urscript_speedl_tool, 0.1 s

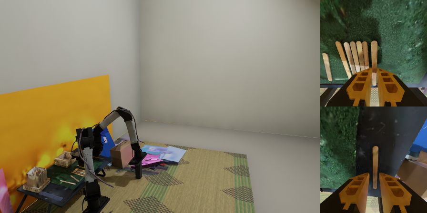R -510 822 1585, -11 99 8, 11 -6 99, 20. L -560 817 1415, -12 99 8, 31 -4 95, 8. Camera 855, 0 25 97, 100 0 0

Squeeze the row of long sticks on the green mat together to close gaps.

speedl(in_tool([-0.004, -0.001, 0.007, 0.00, 0.00, 0.00]), a=5) # right
rq_move(202) # right
speedl(in_tool([-0.001, -0.003, 0.005, 0.00, 0.00, 0.00]), a=5) # left
rq_move(242) # left
